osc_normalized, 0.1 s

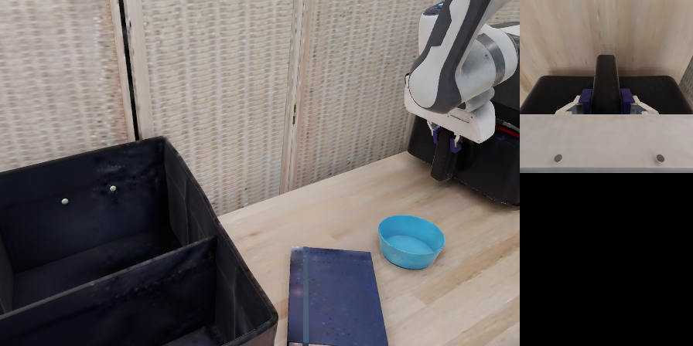R 447 -312 125, -1 -33 -94, 100 -5 0, 33. Camera -88 508 551, 73 -47 -50, -54 -84 2

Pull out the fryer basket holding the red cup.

[0.006, 0.040, -0.001, -0.005, 0.002, 0.000, 1.00]
